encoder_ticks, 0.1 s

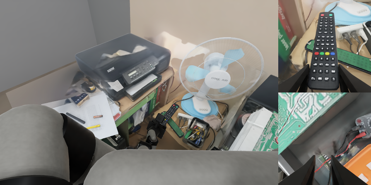R joints 46 19 88 -122 -12 30 -98, 130 -566 142, 50 4 -87, 10 -100 1, 24. L joints 12 -27 21 -42 -57 -32 -17, 497 -92 -102, 74 -55 -39, -59 -81 0, 43. Torso joints 511. Base. Camera 58 59 640, 68 -1 -73, 1 -100 2
2569,2259,3048,663,1907,2387,935,24,2179,1742,2282,1574,1401,1682,1853,43,511,0,0,2048

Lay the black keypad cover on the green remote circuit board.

2581,2276,3063,654,1924,2410,930,24,2176,1739,2282,1574,1401,1686,1853,37,502,0,0,2048
